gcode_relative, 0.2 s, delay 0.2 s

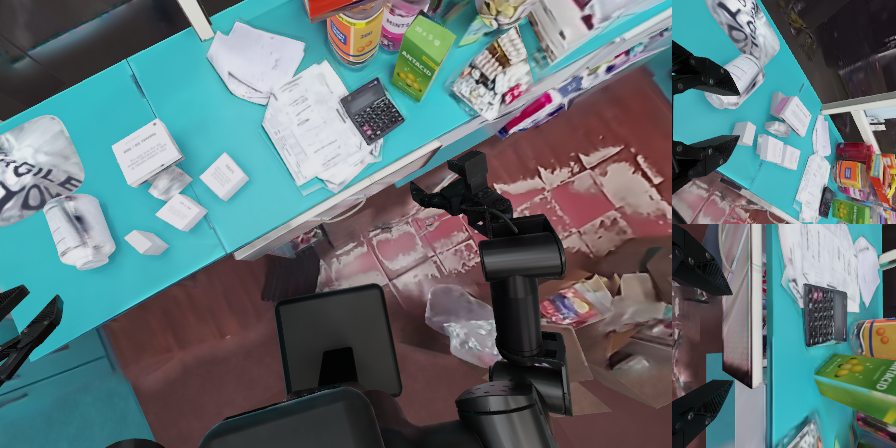R 451 -332 -10, 66 24 -71, 34 -94 0, 103. L 279 454 217, 74 -28 -62, -44 -89 -13, 55. Camera 248 -69 769, 14 -1 -99, -16 -99 -1

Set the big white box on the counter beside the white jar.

T2 G91 G1 X22.4 Y-0.2 Z11.9 A10.9 B0.6 C-7.3 S54.0
